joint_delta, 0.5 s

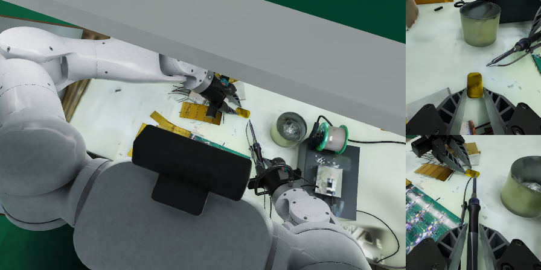R joints 32 38 -95 -138 34 24 -9, 215 -128 33, 56 41 -72, 52 -85 -9, 17. L joints 33 -45 4 -95 -39 14 -32, 344 -15 11, 0 -71 -71, -100 0 0, 25. Camera 25 -25 834, 25 9 -96, 34 -94 0

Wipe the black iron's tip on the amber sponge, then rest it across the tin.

R651509495473627721498483 L500500500500500500500489
